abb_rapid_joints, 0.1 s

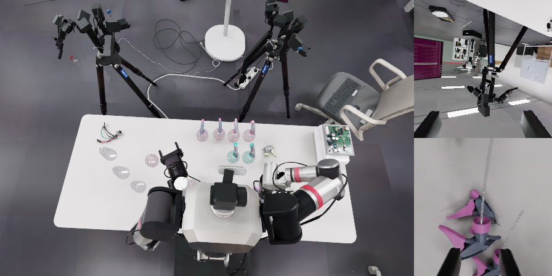R joints -64 -74 99 -126 125 -61 -87, 116 -269 117, -24 -11 -96, -95 22 21, 39. L joints 9 21 -31 -123 106 -62 -3, 313 277 254, 86 45 -24, -49 86 -13, 85. Camera -6 52 1386, 32 2 -95, 5 -100 0
T_ROB_R: MoveAbsJ [-63.8,-73.7,99.4,-126.5,124.6,-61.4,-87.0], vmax, fine, tool0;
T_ROB_R: g_MoveTo 38.7;
T_ROB_L: MoveAbsJ [8.8,21.0,-30.6,-123.2,106.3,-62.0,-2.8], vmax, fine, tool0;
T_ROB_L: g_MoveTo 85.0;

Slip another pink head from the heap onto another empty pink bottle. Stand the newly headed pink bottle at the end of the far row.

T_ROB_R: g_MoveTo 38.0;
T_ROB_L: MoveAbsJ [8.9,20.9,-30.5,-123.0,106.2,-62.0,-2.9], vmax, fine, tool0;
T_ROB_L: g_MoveTo 85.2;
